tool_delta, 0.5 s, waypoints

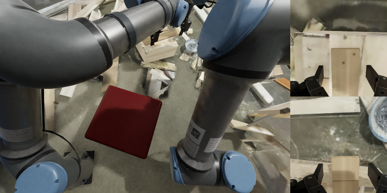R 217 541 645, -3 100 -4, 44 -2 -90, 71. L 38 534 555, -3 100 -4, -44 2 90, 69. Camera 647, 2 94 34, 100 -2 0

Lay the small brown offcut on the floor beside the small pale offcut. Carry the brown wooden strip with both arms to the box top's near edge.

R500500500500499500431 L500501497500501499435
